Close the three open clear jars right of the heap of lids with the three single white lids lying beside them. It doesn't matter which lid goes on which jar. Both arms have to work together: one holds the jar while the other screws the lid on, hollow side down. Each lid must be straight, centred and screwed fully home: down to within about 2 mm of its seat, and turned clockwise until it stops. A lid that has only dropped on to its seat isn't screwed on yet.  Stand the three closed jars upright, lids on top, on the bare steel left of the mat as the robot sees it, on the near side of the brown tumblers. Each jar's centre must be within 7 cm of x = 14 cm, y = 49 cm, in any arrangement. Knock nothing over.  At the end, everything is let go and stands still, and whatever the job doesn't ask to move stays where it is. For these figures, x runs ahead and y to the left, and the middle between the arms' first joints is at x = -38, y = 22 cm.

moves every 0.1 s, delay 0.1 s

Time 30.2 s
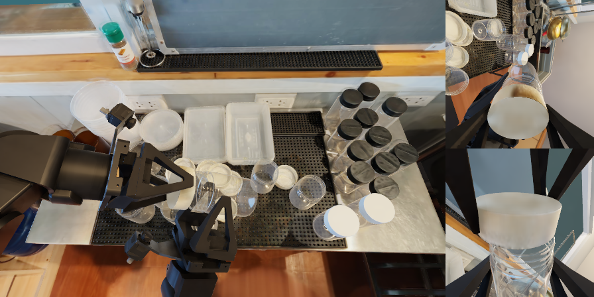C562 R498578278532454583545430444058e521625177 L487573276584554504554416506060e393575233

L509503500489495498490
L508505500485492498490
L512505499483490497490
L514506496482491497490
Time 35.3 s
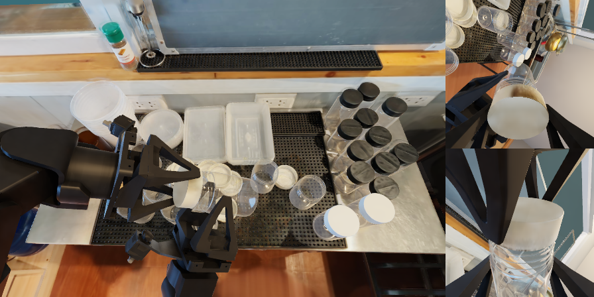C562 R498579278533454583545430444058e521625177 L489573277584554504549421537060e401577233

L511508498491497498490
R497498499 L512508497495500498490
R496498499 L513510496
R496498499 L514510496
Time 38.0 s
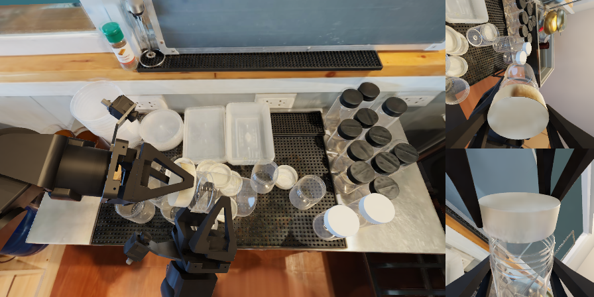C562 R497578278532454583545430444058e521625177 L486572277585553503553417485060e390573233

L500498501
L500499502
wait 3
L502502499494497499490
L503504498487493498490
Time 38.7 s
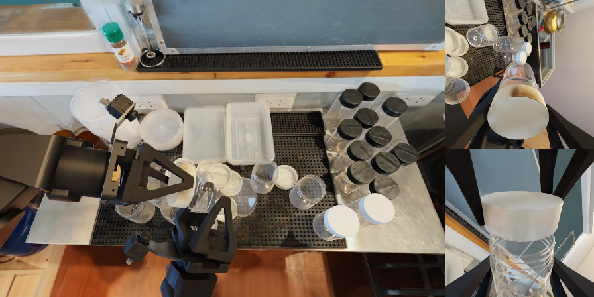C562 R497578278532454583545430444058e521625177 L486572277584554504554417486060e390573233

L507503497484492497490
L511502495483493497490
L513504495483492497490
L511505498483491497490
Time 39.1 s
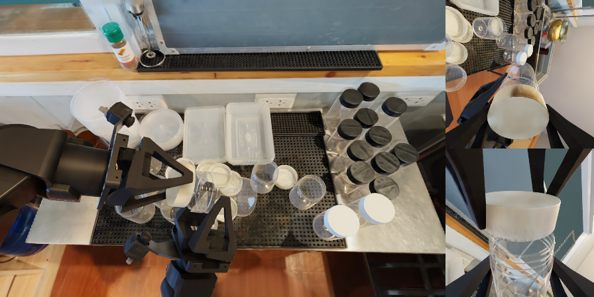C562 R497578278532454583545430444058e521625177 L487572277583555504554417512060e394574233

L511507497482491497490
L511508497481490497490
L513507496484493496490
L514509496488495497490
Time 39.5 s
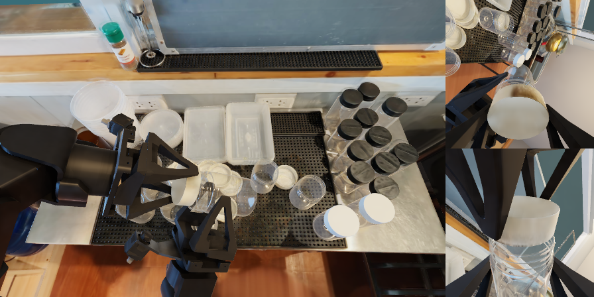C562 R498579278533455583545430444058e521625177 L488572278584554504549421537060e401577233

R500498499 L511510496492498498490
R498498499 L512509495495500498490
R497497499 L512511495497501499490
R498498499 L514511494497501499490
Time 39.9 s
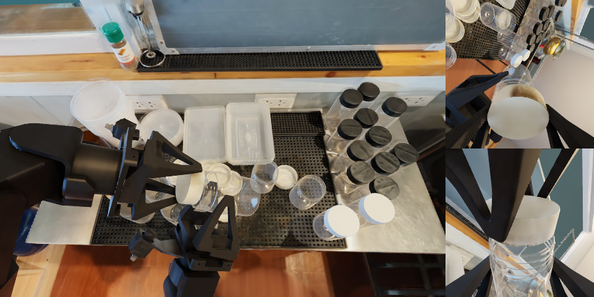C562 R499579278534455583544430444058e521625176 L489573278584554505547423543060e404578233

R497497499 L516512493497502499490
R495497498 L500500500500500500490
R494497498 L500500500
R494497498
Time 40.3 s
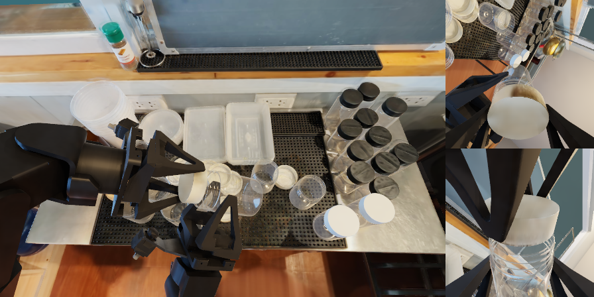C562 R500579278534455583544430444058e521625176 L490573278584554505547423543060e404578233

R494497498 L503503498
R494497498 L501503498502502500490
R494497498 L501502498504503500490
R494497498 L499502498509506501490
R496497498 L499500497512509501490
R496497498 L497501496514510502490
